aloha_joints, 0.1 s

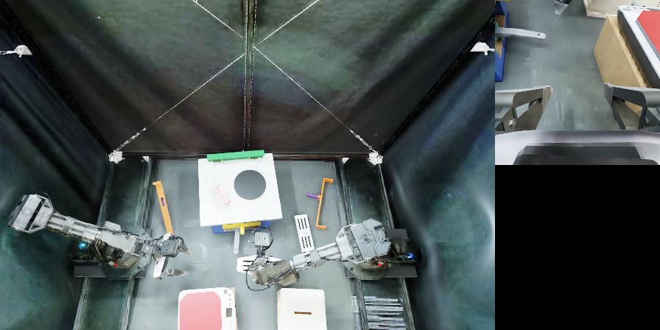R joints 15 20 4 -23 69 118, -39 -38 76, 37 4 -93, 3 100 6, 43. L joints -12 -41 75 4 1 -15, -55 210 113, -17 -79 -59, -98 10 16, 61. Camera -223 18 1238, 45 -2 -90, 0 -100 2
[-0.217, -0.710, 1.317, 0.070, 0.024, -0.262, 1.00, 0.255, 0.355, 0.074, -0.407, 1.213, 2.052, 0.71]

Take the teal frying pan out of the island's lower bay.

[-0.217, -0.710, 1.317, 0.070, 0.024, -0.262, 1.00, 0.212, 0.475, -0.164, -0.452, 1.352, 1.994, 0.63]
